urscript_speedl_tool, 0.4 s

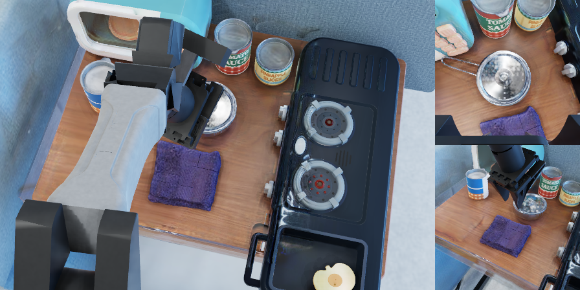R -55 775 349, 26 90 36, 86 -5 -50, 44. Camera 859, 0 92 39, 100 0 0

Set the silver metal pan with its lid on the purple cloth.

speedl(in_tool([0.082, -0.036, 0.057, 0.47, 0.59, -0.94]), a=5)
rq_move(99)
